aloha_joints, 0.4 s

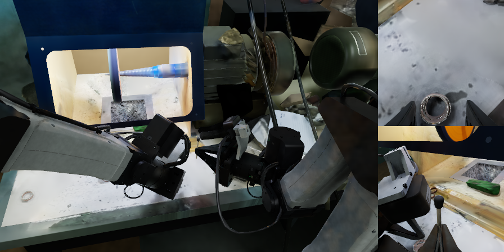R joints -3 96 14 66 -53 -1, 315 -129 109, 61 78 -17, 75 -63 -20, 2. L joints -47 106 56 -7 -3 -9, 301 -56 26, 41 -36 -84, -61 -79 4, 44. Camera -78 -2 564, 72 -17 -68, -16 -98 7
[-0.815, 1.857, 0.984, -0.127, -0.051, -0.159, 0.45, -0.047, 1.669, 0.246, 1.146, -0.933, -0.021, 0.02]

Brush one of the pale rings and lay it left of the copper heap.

[-0.802, 1.856, 0.992, -0.123, -0.051, -0.119, 0.44, -0.047, 1.669, 0.246, 1.146, -0.933, -0.021, 0.00]
